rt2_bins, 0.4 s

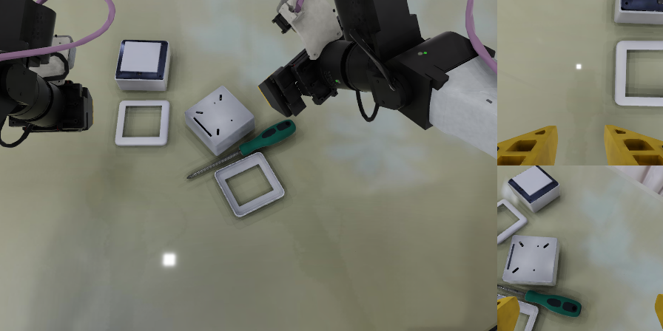R 392 -76 185, 58 45 -68, 67 -74 9, 93. L 366 260 109, 39 2 -92, 1 -100 -2, 32. Camera -22 4 730, 43 -1 -90, -3 -100 0

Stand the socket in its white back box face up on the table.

0 129 157 108 106 164 121 0 121 137 139 130 126 129 167
